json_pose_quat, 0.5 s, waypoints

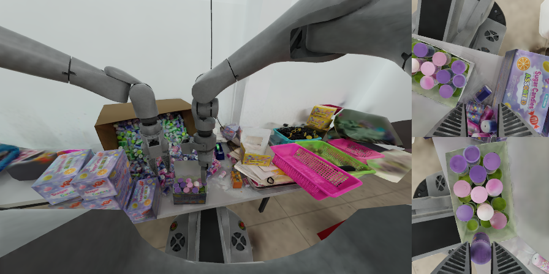R 137 24 159, 0 0 -100, 99 -13 0, 28. L 143 220 199, -1 0 -100, -42 91 0, 42. Base. Camera -241 24 603, 86 -1 -50, -1 -100 0
{"right": {"position": [0.137, 0.024, 0.159], "rotation": [0.001, -0.753, -0.658, 0.000], "gripper": 0.028}, "left": {"position": [0.143, 0.220, 0.199], "rotation": [0.005, 0.214, -0.977, 0.000], "gripper": 0.042}, "base": [0.000, 0.000, 0.000]}

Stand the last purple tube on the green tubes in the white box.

{"right": {"position": [0.131, 0.034, 0.151], "rotation": [0.000, -0.746, -0.666, 0.001], "gripper": 0.024}, "left": {"position": [0.147, 0.224, 0.201], "gripper": 0.043}, "base": [0.000, 0.000, 0.001]}
